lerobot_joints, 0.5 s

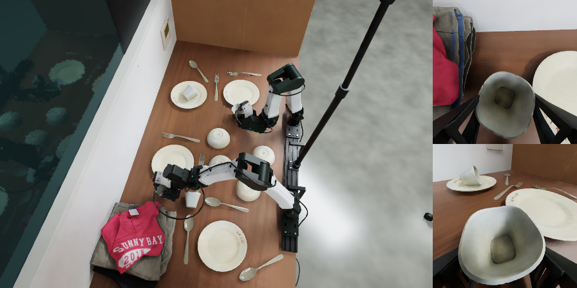R joints 28 107 17 37 64 49, 289 -259 28, 67 -65 -36, -70 -72 1, 63. L joints -3 126 85 -7 -3 -1, 562 240 59, 67 2 -74, 2 -100 -2, 73. Camera 255 695 1252, 8 -52 -85, -99 -16 0
{"right_j1.pos": 28.5, "right_j2.pos": 106.7, "right_j3.pos": 16.9, "right_j4.pos": 36.9, "right_j5.pos": 63.6, "right_j6.pos": 49.3, "right_grip.pos": 66, "left_j1.pos": -2.5, "left_j2.pos": 126.3, "left_j3.pos": 85.4, "left_j4.pos": -7.4, "left_j5.pos": -3.4, "left_j6.pos": -0.6, "left_grip.pos": 77}

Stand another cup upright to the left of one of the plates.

{"right_j1.pos": 29.0, "right_j2.pos": 106.8, "right_j3.pos": 16.8, "right_j4.pos": 37.4, "right_j5.pos": 64.9, "right_j6.pos": 49.6, "right_grip.pos": 47, "left_j1.pos": -2.5, "left_j2.pos": 127.1, "left_j3.pos": 84.4, "left_j4.pos": -5.7, "left_j5.pos": -2.8, "left_j6.pos": -0.9, "left_grip.pos": 46}
